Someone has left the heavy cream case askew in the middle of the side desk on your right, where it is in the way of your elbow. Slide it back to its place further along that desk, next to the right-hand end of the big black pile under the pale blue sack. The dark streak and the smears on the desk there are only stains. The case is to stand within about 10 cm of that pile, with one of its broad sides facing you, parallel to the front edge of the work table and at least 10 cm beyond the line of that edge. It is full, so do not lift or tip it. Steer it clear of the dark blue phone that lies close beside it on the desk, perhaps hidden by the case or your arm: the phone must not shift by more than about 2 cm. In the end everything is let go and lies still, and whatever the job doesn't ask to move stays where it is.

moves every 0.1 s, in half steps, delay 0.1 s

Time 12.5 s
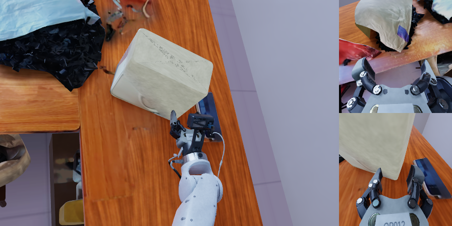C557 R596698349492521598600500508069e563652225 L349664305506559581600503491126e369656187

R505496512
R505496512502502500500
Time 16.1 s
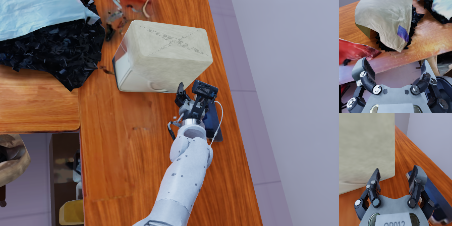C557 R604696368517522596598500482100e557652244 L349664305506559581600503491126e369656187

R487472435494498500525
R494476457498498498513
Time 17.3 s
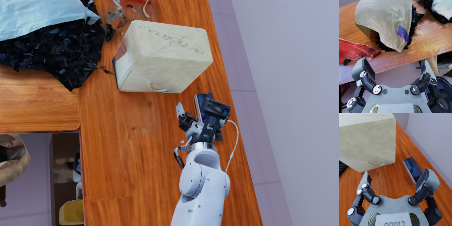C557 R600681345516533593599500483125e562654213 L349664305506559581600503491126e369656187

hold
hold
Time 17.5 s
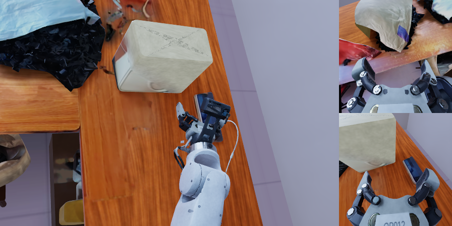C557 R600681345516533593599500483125e562654213 L349664305506559581600503491126e369656187

hold
hold
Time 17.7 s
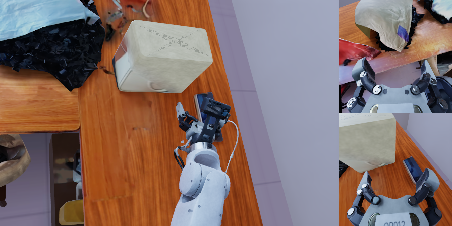C557 R600681345516533593599500483125e562654213 L349664305506559581600503491126e369656187

hold
hold
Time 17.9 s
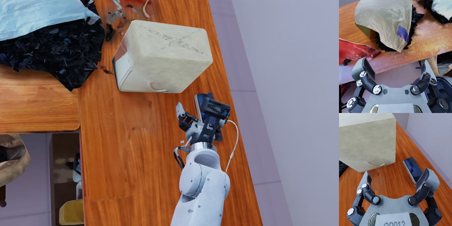C557 R600681345516533593599500483125e562654213 L349664305506559581600503491126e369656187

hold
hold
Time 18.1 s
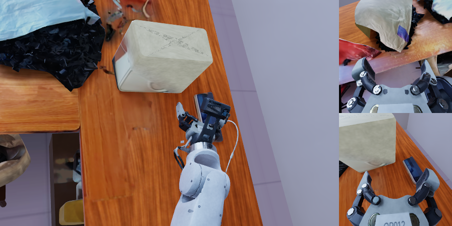C557 R600681345516533593599500483125e562654213 L349664305506559581600503491126e369656187

hold
hold
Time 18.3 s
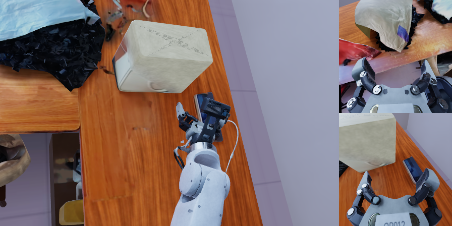C557 R600681345516533593599500483125e562654213 L349664305506559581600503491126e369656187

done
